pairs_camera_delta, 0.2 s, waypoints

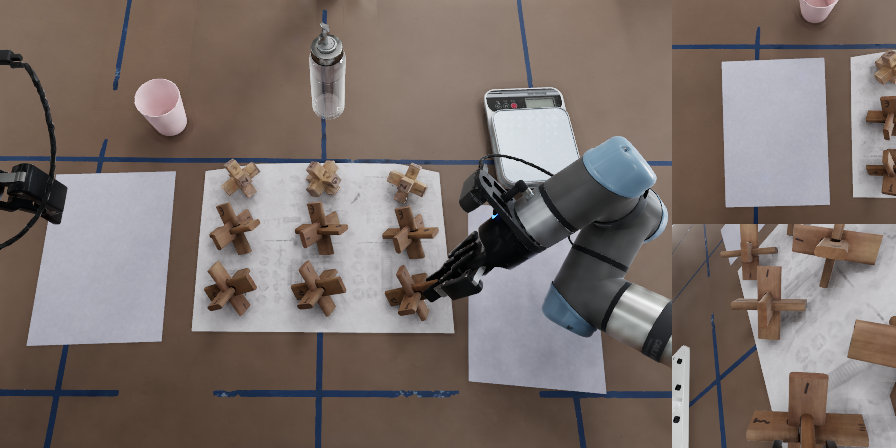R 149 96 763, -64 55 54, 31 -46 83, 32. L -343 -9 539, -2 32 95, 100 1 2, 87. Camera 809, 1 -34 -94

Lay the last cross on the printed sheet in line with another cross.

R: position x=+18 y=-18 z=-21 rotation rx=+0.1 ry=+0.0 rz=+0.1 grip=+2 | L: position x=+0 y=+0 z=+0 rotation rx=+0.0 ry=+0.0 rz=+0.1 grip=+1
